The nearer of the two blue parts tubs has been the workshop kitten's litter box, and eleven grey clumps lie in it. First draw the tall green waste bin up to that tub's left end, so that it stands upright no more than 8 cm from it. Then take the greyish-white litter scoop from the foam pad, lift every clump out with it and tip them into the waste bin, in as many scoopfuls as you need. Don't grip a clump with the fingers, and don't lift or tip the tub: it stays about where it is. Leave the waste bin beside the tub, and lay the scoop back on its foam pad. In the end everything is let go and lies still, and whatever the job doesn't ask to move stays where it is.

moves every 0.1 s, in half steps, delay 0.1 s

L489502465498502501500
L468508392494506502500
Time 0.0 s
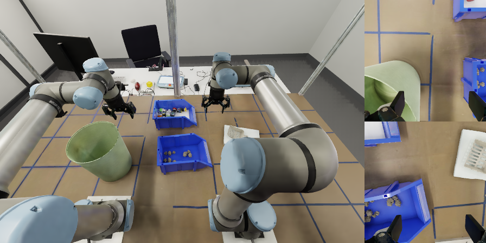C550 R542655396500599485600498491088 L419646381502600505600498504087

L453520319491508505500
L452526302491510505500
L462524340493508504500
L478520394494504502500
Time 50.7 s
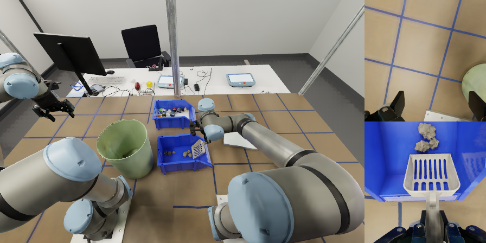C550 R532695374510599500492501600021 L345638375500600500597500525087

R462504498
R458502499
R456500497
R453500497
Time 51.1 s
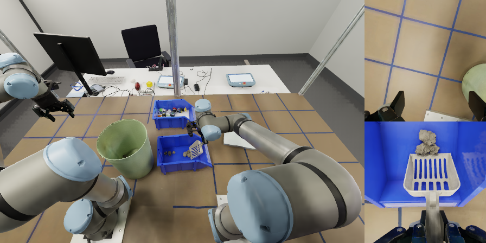C550 R528696373511599500491501600021 L345638375500600500597500525087

R452500495
R451500496
R451500496
R451498496
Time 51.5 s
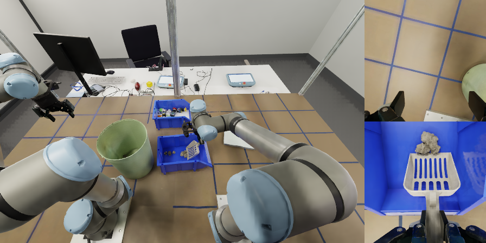C550 R522696373511599500491501600021 L345638375500600500597500525087

R451498496
R451498496502500499490
R451498496
R451500496
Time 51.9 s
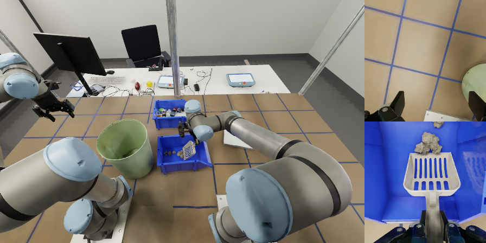C550 R516696372511599500491501600021 L345638375500600500597500525087

R451500496
R451500496
R451498496
R452498495
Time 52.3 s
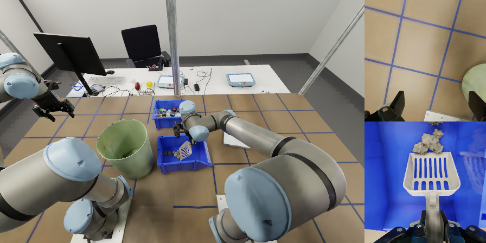C550 R510696372511599500491501600021 L345638375500600500597500525087

R452498495
R452500495
R451500496
R451500496
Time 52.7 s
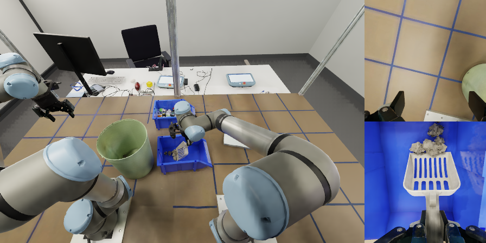C550 R505696371512599500491501600021 L345638375500600500597500525087

R449502495
R461500496
R461502496
R461502496
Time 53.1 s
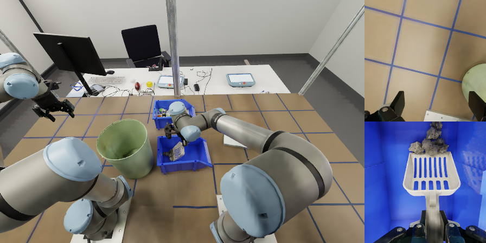C550 R499696371512599501491501600021 L345638375500600500597500525087

R456502497500500503490
R453504497
R451504496
R451504496
